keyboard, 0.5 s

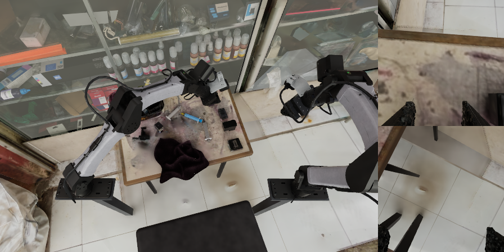R 372 679 448, -23 93 30, 78 -1 63, 79. L 117 801 578, 62 76 19, 28 2 -96, 40. Camera 837, -1 88 48, 100 1 0

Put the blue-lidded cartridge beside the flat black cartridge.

R> x1 L> f1 s1 x14
